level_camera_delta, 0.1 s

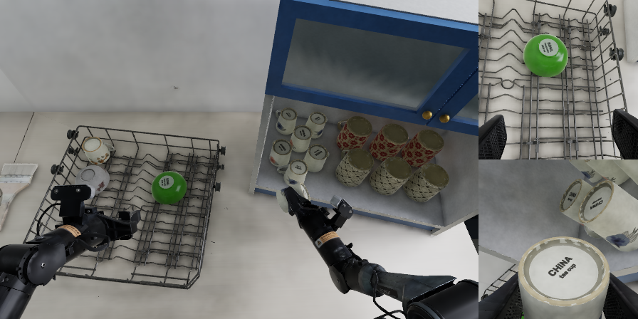R 175 710 326, -37 25 89, 59 81 1, 56. L -231 627 234, 25 75 61, 96 -26 -7, 82. Camera 871, 4 85 52, 100 -4 0

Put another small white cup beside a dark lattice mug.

R527502501510499474485 L467488501517500521499
